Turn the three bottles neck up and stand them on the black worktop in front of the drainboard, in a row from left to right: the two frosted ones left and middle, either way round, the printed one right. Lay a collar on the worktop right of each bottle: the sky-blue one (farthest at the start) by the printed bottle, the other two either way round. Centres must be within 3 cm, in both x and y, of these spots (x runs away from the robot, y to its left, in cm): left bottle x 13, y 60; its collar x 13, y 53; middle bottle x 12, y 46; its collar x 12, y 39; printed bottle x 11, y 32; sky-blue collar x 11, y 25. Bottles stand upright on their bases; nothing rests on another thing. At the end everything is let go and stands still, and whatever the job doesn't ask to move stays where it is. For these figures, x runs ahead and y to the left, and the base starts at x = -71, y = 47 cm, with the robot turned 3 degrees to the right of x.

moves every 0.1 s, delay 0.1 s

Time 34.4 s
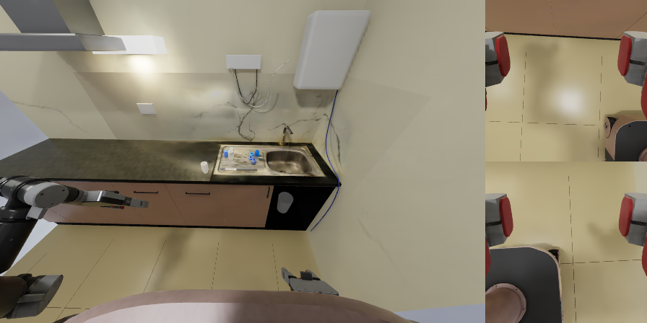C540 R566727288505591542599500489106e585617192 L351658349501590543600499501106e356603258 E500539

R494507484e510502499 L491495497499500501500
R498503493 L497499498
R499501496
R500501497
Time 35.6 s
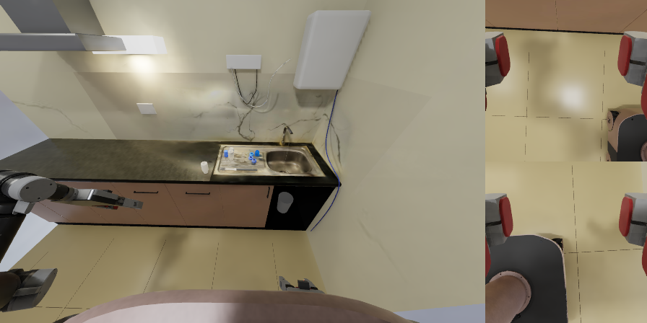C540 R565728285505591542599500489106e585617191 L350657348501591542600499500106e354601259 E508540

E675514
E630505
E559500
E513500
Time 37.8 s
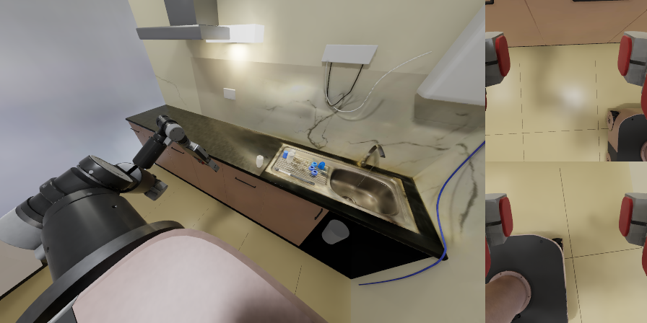C542 R586727243528591531575500434106e548616154 L448657419525591534582499442106e399600343 E535542

B518493485
B519493485
B519493484
B519493484
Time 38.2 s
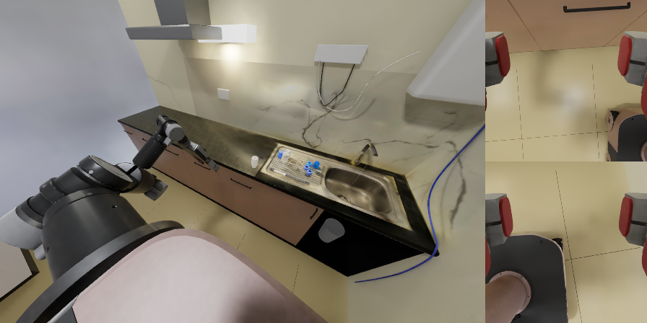C542 R585732237528591531575500434106e548620147 L446661412525591534582499443106e398605336 E535542

B518494485
B518494485
B518494485
B518493485
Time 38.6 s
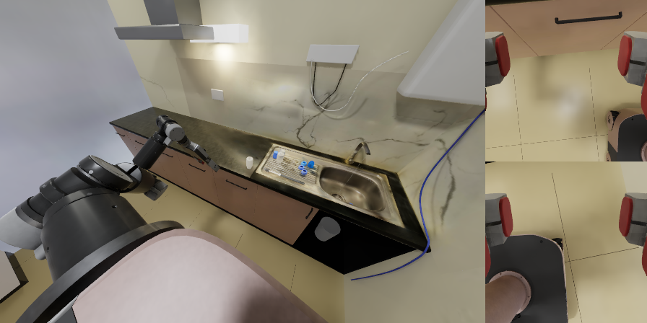C542 R582726237528591531574500433106e543614148 L444655414525591534581499442106e395599339 E535542

B518493485
B518493485
B518493485
B518493485
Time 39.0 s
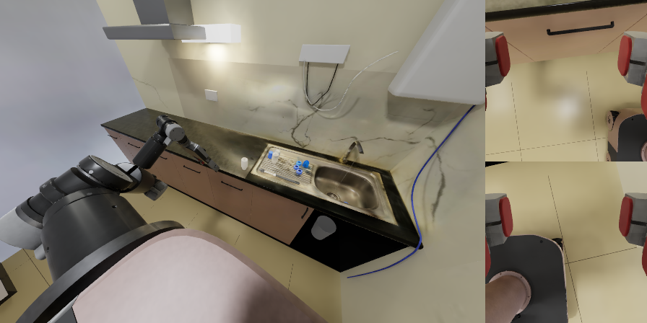C542 R588730238528591531575500433106e549618150 L450659415525591534581499442106e401602340 E535542

B518493484
B518494484
B519494485
B519494485
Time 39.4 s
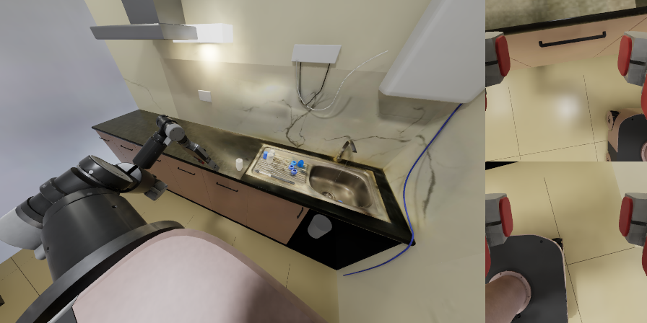C542 R586728239528591531574500433106e547616150 L448657415525591534581499442106e399600340 E535542

B519493485
B518493485
B518493484
B518493484
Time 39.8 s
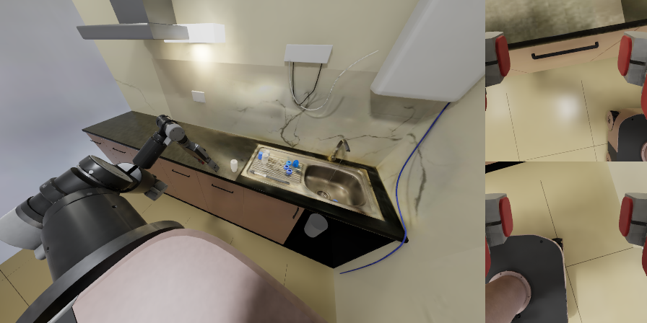C542 R586727237528591531574500433106e547616149 L448657414525591534581499442106e399600339 E535542

B518494485
B518494485
B518494485
B518493485
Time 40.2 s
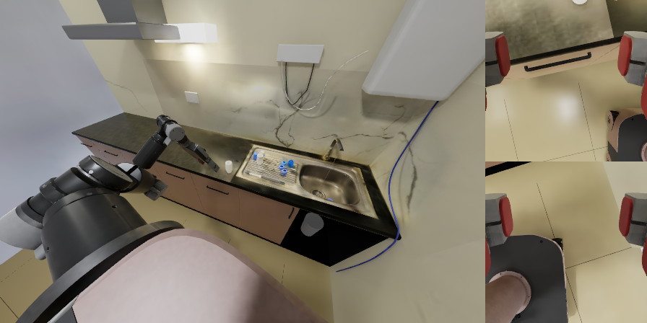C543 R583730238528591531575500433106e544618149 L445659414525591534581499442106e396602339 E535542

B519493485
B519493485
B519494485
B518494485
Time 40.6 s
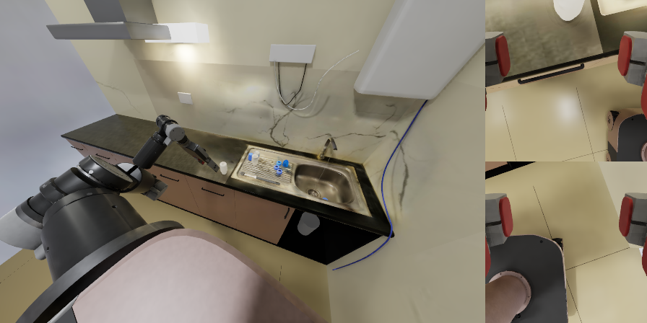C542 R584729236528591531574500433106e546617147 L446658412525591534581499442106e397602337 E535542

B518494485
B518493485
B518493484
B518493484
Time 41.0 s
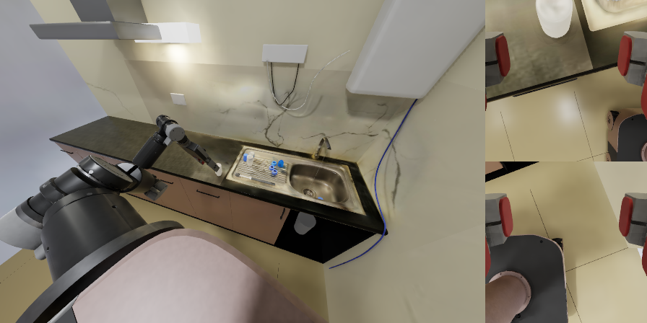C542 R583727238528591531574500432106e543616150 L447657417525591533581499441106e397600342 E535542

B519494484
B519494485
B519494485
B519494485
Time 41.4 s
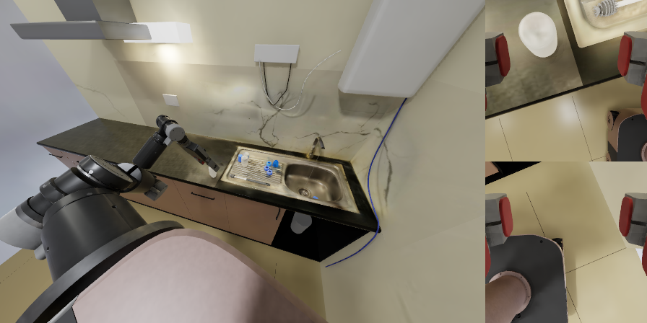C542 R586728237528591531574500433106e547616148 L449657414525591534581499442106e400601339 E535542

B518493485
B518493485
B518493485
B518494485
